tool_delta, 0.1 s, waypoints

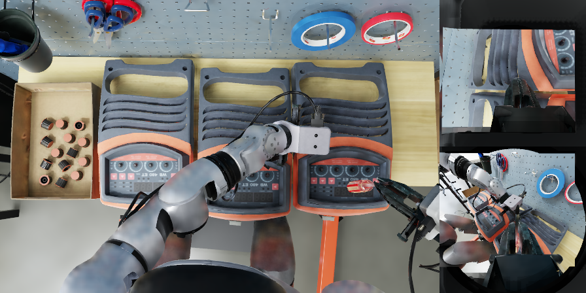R 254 619 0, -71 38 60, 65 4 76, 5. L 162 763 108, 62 76 22, -3 30 -95, 0. Camera 855, -2 99 10, 100 2 0

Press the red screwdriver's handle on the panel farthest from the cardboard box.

R497501499500501497495 L500499503500500503500
